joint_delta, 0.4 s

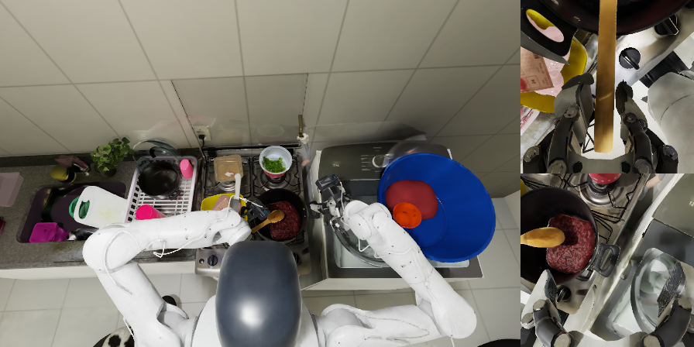R joints 47 -9 -17 -123 11 15 64, 429 -258 288, 59 31 -74, 47 -88 0, 119. L joints -45 -61 20 -119 -37 30 -60, 316 34 208, 15 -14 -98, -74 -67 -2, 23. Camera 69 -21 1201, 46 0 -89, -1 -100 -1

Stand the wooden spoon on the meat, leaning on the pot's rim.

R500500500500500500500502 L539461501531513510494477
